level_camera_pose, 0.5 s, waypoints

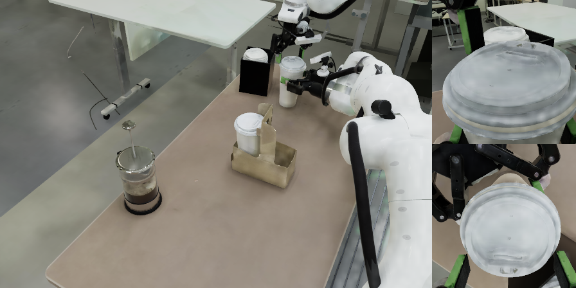R 258 658 1203, 1 100 1, -94 1 -34, 80. L 261 710 1185, -69 9 72, 72 -1 69, 78. Camera 824, 0 66 75, 100 0 0
R565664551501600501406501466080 L565677546431509572572499569078

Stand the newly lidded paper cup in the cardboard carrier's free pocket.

R564667551500600500406500466070 L565677546432509572573499569078
